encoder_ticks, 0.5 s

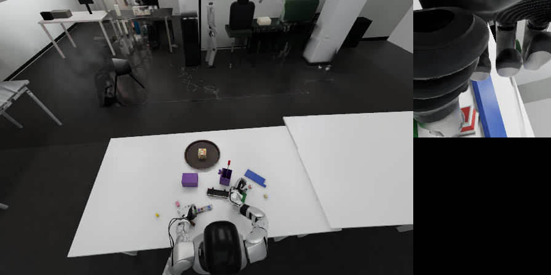R joints -38 -31 77 27 -98 44 63, 360 -220 18, 1 -86 -51, -100 -2 1, 25, tips -7 -81 131, -8 -119 131, 4 -79 86, 19 -84 84, 33 -87 74. L joints 25 23 -22 -36 49 33 -20, 229 108 18, 16 -56 -81, 97 24 3, 18, tips -10 82 132, -13 113 133, -1 79 85, 14 83 83, 28 83 77. Camera -73 42 1062, 64 -2 -77, -6 -100 -2
1617,1691,2922,2354,935,2550,2770,25,-7,-81,131,-8,-119,131,4,-79,86,19,-84,84,33,-87,74,2338,2314,1799,1635,2606,2426,1818,18,-10,82,132,-13,113,133,-1,79,85,14,83,83,28,83,77

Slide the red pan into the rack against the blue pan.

1609,1690,2921,2364,936,2553,2770,29,-7,-81,131,-8,-119,131,4,-79,86,19,-84,84,33,-87,74,2338,2315,1800,1639,2604,2425,1817,0,-10,81,133,-13,112,133,-1,79,85,14,83,83,28,83,77
